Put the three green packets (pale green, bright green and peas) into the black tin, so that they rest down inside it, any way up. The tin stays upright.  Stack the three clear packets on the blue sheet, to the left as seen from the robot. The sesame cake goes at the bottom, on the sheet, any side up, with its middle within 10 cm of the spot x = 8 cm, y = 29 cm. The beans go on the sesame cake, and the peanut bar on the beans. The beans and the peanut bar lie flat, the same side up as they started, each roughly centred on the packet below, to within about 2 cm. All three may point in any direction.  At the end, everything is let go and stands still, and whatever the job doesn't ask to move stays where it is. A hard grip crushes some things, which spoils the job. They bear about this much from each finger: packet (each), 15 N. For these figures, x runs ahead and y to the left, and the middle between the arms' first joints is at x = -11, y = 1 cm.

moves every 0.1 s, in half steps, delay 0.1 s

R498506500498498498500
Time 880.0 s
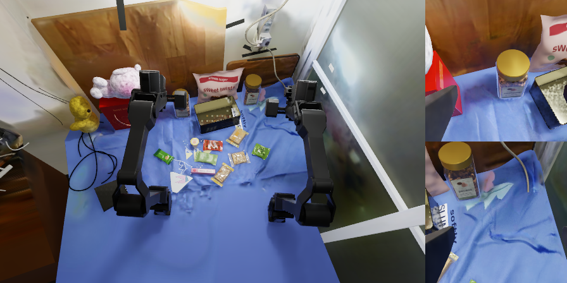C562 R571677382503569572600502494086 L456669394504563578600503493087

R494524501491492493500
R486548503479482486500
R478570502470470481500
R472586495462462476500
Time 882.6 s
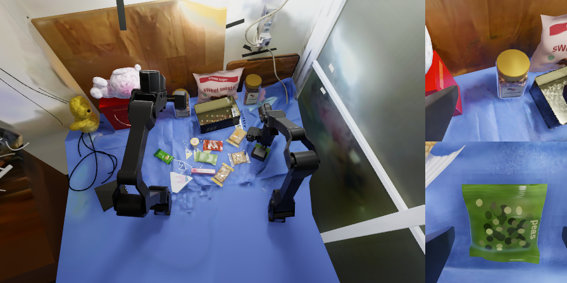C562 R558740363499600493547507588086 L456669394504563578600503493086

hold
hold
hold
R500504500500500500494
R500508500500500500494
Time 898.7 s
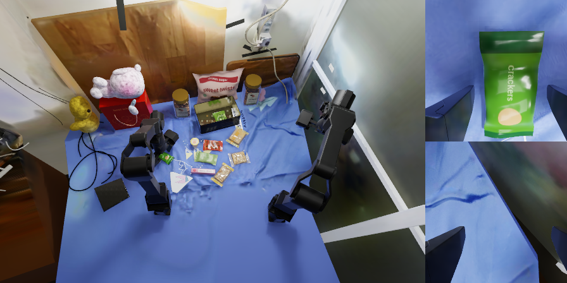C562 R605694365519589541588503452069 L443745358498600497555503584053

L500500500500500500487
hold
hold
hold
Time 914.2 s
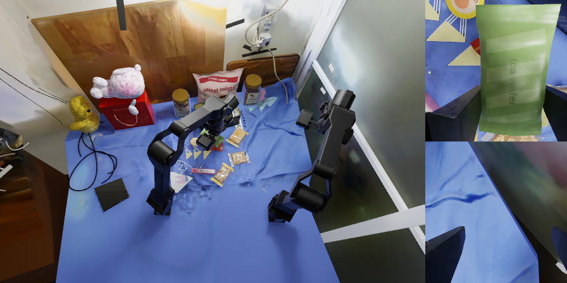C562 R605694365519589541588503452069 L501722374494599510563496578045

L518470602511546507500
L515474596511546507500
L507478591511544509500
L504480583511540511500
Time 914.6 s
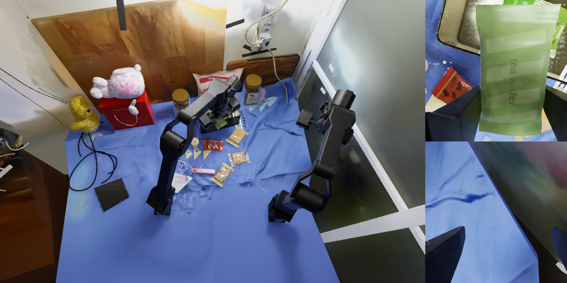C562 R605694365519589541588503452069 L505717395495598518584495553045

L499486570509536511500
L497490558507530509500
L496492544505522507500
L498494526504512504500
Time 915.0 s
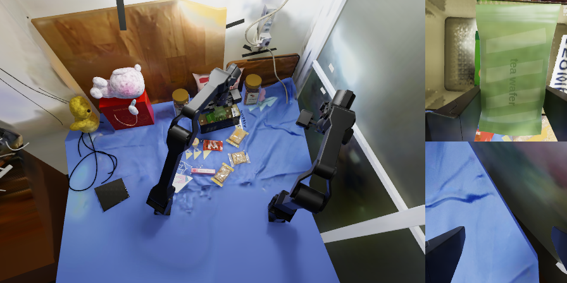C562 R605694365519589541588503452069 L506715408494597524595498532045

L497498510
hold
hold
hold
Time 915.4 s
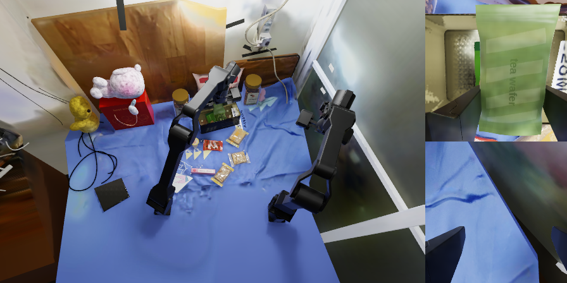C562 R605694365519589541588503452069 L505714411493597525596499528045

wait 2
L502526502494502499500
L501580506478502500500
L502620504466500499500
L500606500468500499500
L500548498486500499500
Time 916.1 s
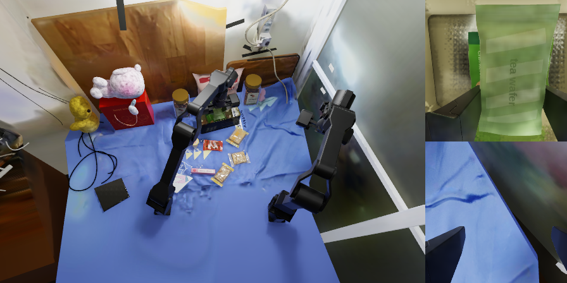C562 R605694365519589541588503452069 L505731410494599509596504528045

L502508500
hold
hold
hold
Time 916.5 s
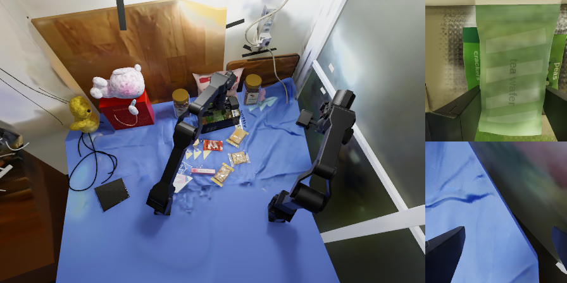C562 R605694365519589541588503452069 L505734410494600506596504528045

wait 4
L500500500500500500540
L500500500500500500540
L500500500500500500527
L500500500500500500506
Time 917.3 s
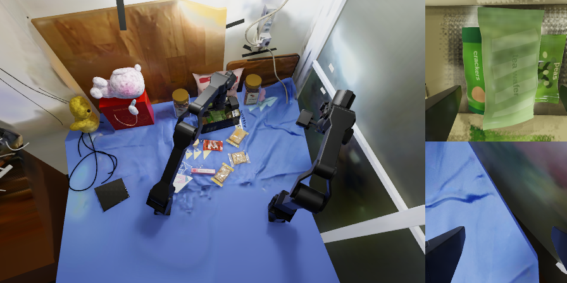C562 R605694365519589541588503452069 L505734410494600506596504528084

hold
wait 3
L504478498502506500500
L507456495504512500500
L529440475508520499500
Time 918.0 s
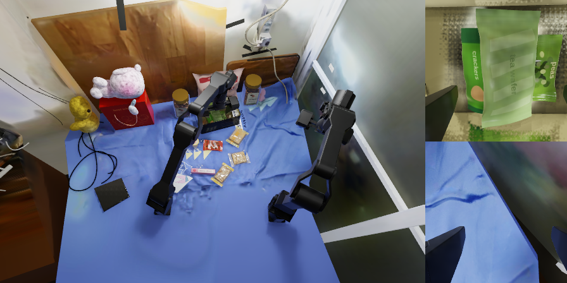C562 R605694365519589541588503452069 L506732410495600507597503526086

L548440454510524499500
L560444443512526499500
L562444440512526499500
L535468465508516501500
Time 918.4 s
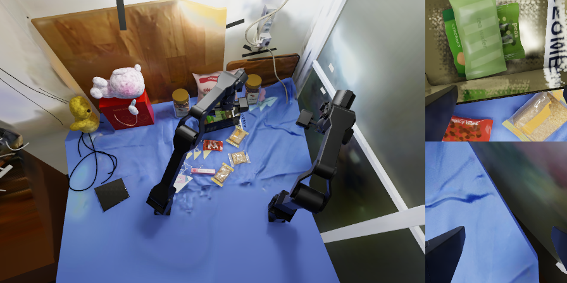C562 R605694365519589541588503452069 L516720402497599515600501510086

L511490489
L496502502
hold
hold
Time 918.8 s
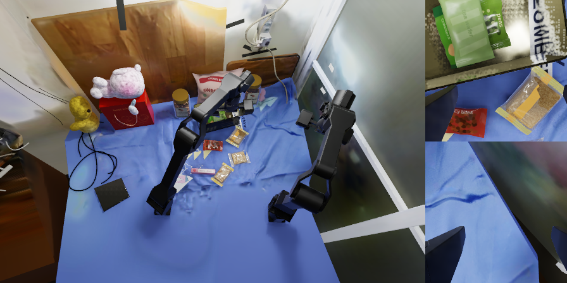C562 R605694365519589541588503452069 L519717399498599517600502505086

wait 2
L504502498500504500500
L517508492504520500500
L534518481510538501500
L543524470514554503500
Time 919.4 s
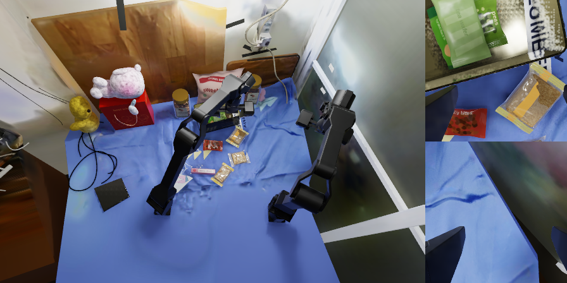C562 R605694365519589541588503452069 L521718398499598519600502496086

L546528464518562506500
L542530458518562506500
L534528457518558506500
L526524462516546505500
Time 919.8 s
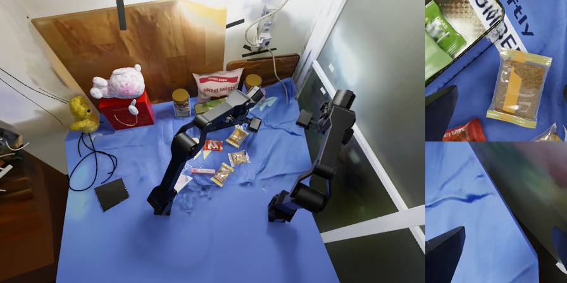C562 R605694365519589541588503452069 L531724390506596527590507456086

L514512475510530503500
L507504491504512500500
hold
hold
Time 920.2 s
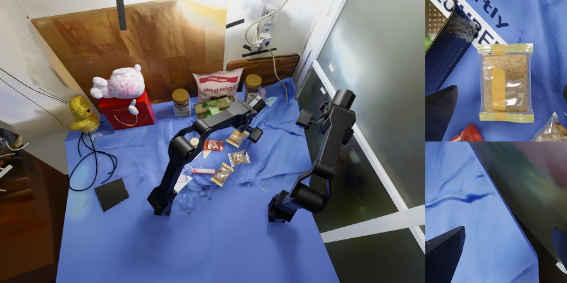C562 R605694365519589541588503452069 L535726386510594531580511441086

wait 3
L500520502
L495560506
L491592505500498500500
L490582501
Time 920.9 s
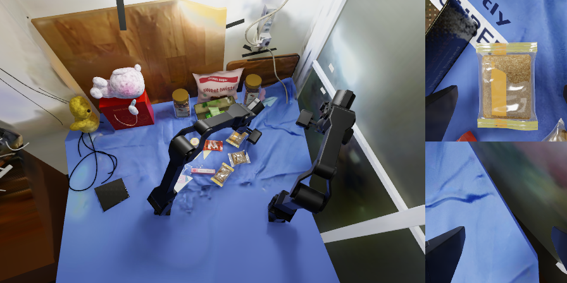C562 R605694365519589541588503452069 L534733387510594532580511442086

L494536499
L500506500
hold
hold
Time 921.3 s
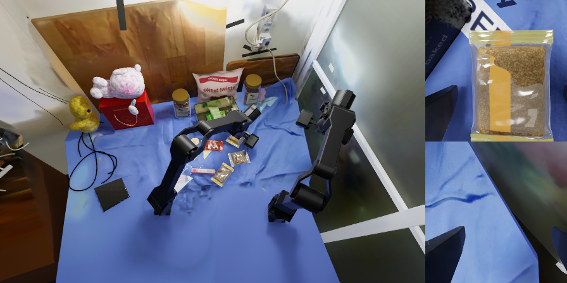C562 R605694365519589541588503452069 L533740386510594531581510442086

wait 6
L498506500
L498508500500498502500
L498510500
L500508502
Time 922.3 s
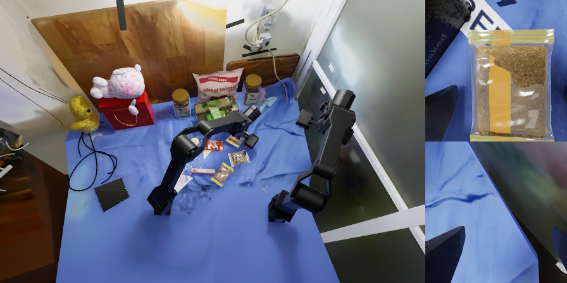C562 R605694365519589541588503452069 L533741386510594531581511442086

L498506500
hold
hold
hold
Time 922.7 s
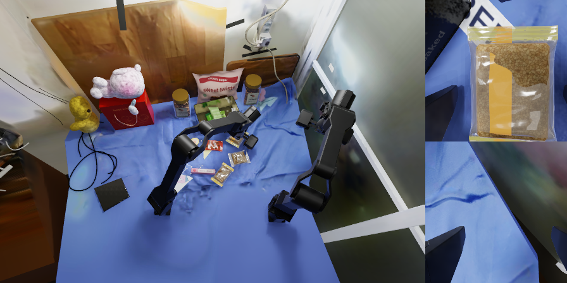C562 R605694365519589541588503452069 L532742386509595531581511442086

hold
L500500500500500500473
L502498502500500500473
L500500500500500500488
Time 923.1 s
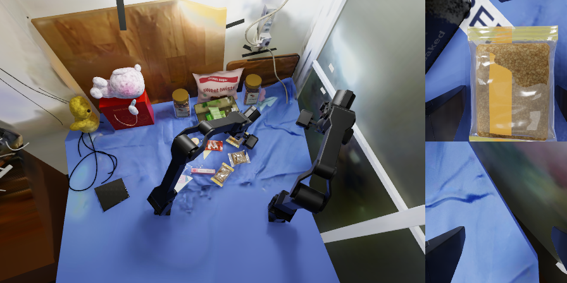C562 R605694365519589541588503452069 L532742386509595531581511442067

hold
hold
hold
hold
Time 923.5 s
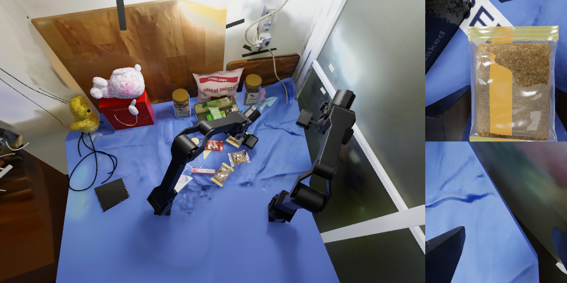C562 R605694365519589541588503452069 L532742386509595531581511442062

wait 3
L496476500
L492452497500498500500
L463434482500486500500
L431432469500474500500
L413436462500468500500
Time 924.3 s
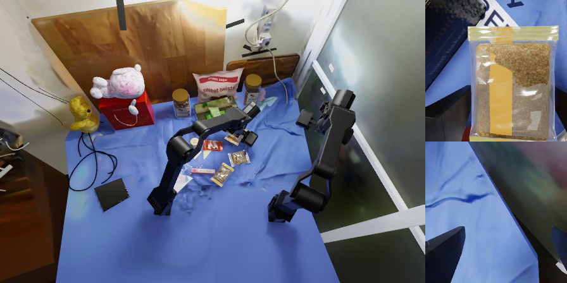C562 R605694365519589541588503452069 L528732384508594532584511447062

L411440462500468500500
L411442460500470500500
L411440460500470500500
L444464475500482502500
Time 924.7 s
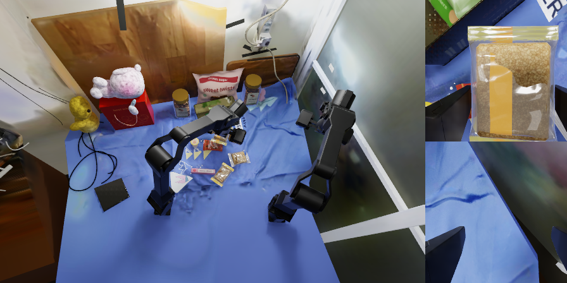C562 R605694365519589541588503452069 L510719377501594534594511467062

L481488492500494502500
hold
hold
hold
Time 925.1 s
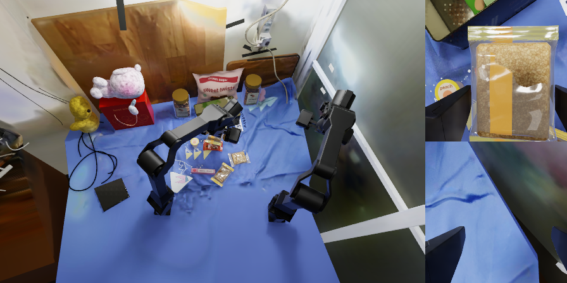C562 R605694365519589541588503452069 L505716375498594534595512472062

hold
L490502499500498500500
L466506499500494498500
L428512493498490500500
L399520486498486500500
L378528474500482500500
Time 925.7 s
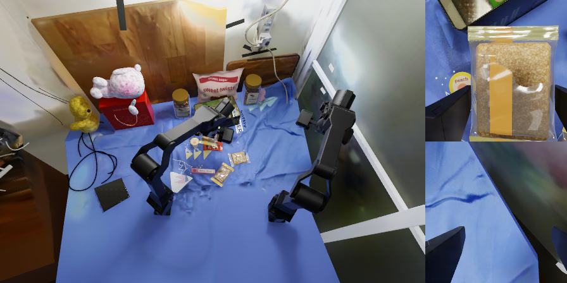C562 R605694365519589541588503452069 L495717374497594534597512477062

L369538460500480500500
L370548448500480500500
L379556436500480500500
L394562430500480500500
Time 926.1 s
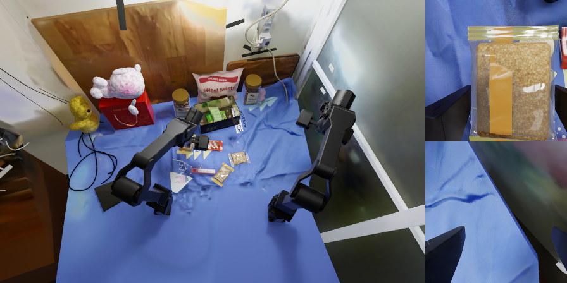C562 R605694365519589541588503452069 L469724366492594533599511491062

L412560431500480500500
L434558437500484500500
L452546451500488500500
L473530469500494500500
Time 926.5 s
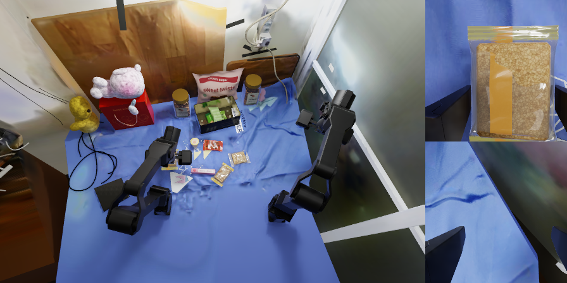C562 R605694365519589541588503452069 L452735352488594532599511503062

L491512489
hold
hold
hold
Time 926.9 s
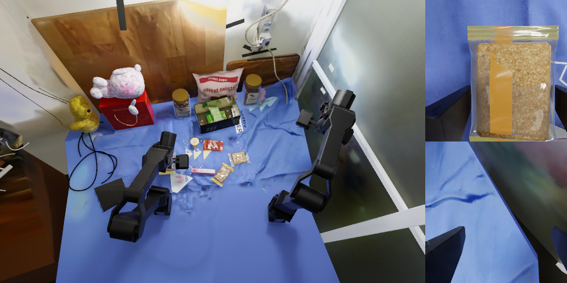C562 R605694365519589541588503452069 L450738350488594532599511505062

hold
L500504498
L498508498
L498510498
L500508500
L502508500
L500510500
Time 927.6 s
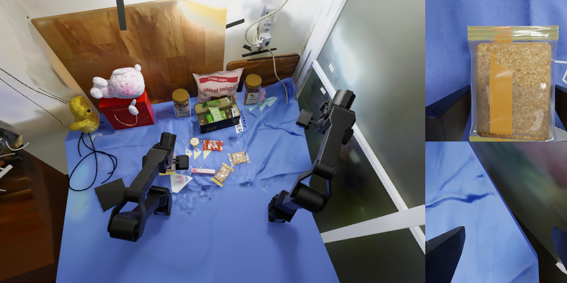C562 R605694365519589541588503452069 L450739350488594532599511505062

L500510500
L500510498
L500508500
L500508500
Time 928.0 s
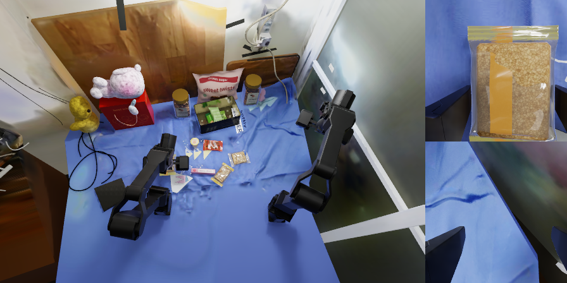C562 R605694365519589541588503452069 L450741350488594532599511505062

L500506500
L500506498
hold
hold
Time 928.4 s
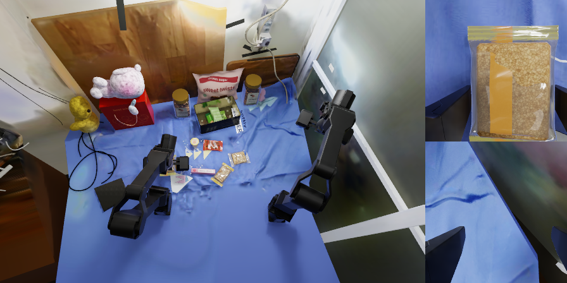C562 R605694365519589541588503452069 L450742350488594532599511505062

L500500500
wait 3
L500500502500500500524
L500500500500500500524
L500500500500500500513
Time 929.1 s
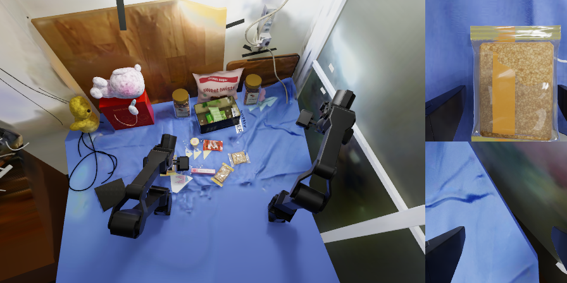C562 R605694365519589541588503452069 L450742350488594532599511505081

hold
hold
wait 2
L502478500
L504456500
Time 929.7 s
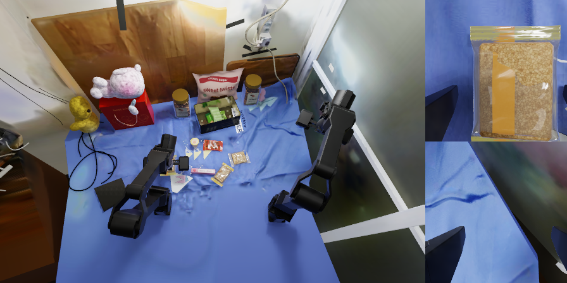C562 R605694365519589541588503452069 L450742350488594532599511505086

L534440505498512502500
L560436504494524503500
L546460506496518502500
L514488501
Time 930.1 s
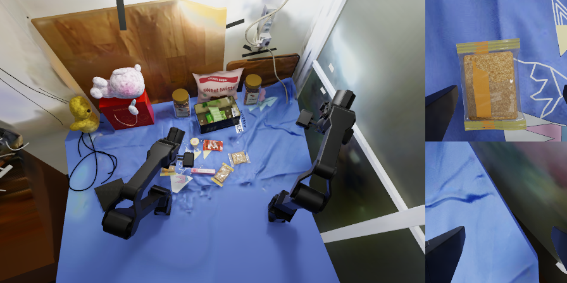C562 R605694365519589541588503452069 L457731351490595531599512496086

hold
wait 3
L504498502500502500500
L515490509498510502500
L532482519494520501500
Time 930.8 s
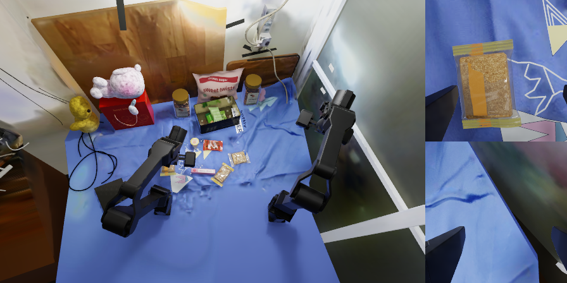C562 R605694365519589541588503452069 L458730351490595530599512493086

L550474529492530503500
L567472534490538503500
L583472538487546505500
L597474539485552505500
